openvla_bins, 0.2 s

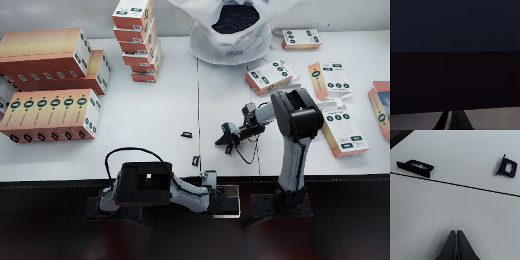R 100 55 927, -89 39 24, -26 -86 43, 2. L 62 252 890, 11 0 99, 99 -7 -11, 3. Camera 851, -2 -49 -87

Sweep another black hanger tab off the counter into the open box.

124 157 112 129 128 126 7 127 128 128 128 127 128 3
